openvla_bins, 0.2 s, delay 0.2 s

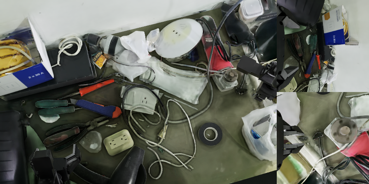R 423 4 1200, 0 27 96, 51 -83 23, 26. L -250 165 1059, -9 -62 78, 99 -11 3, 107. Camera 1199, 0 -26 -96

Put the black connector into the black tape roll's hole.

128 130 132 128 128 128 64 128 128 128 128 128 128 255
